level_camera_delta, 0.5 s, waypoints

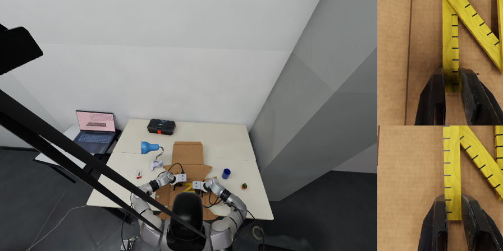R 53 1016 343, -57 82 -3, -2 2 100, 15. L -45 1014 394, 54 84 4, 3 2 -100, 15. Camera 1034, 0 72 69, 100 0 0

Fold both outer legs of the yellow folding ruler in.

R502499503501501499485 L504500494498502500485
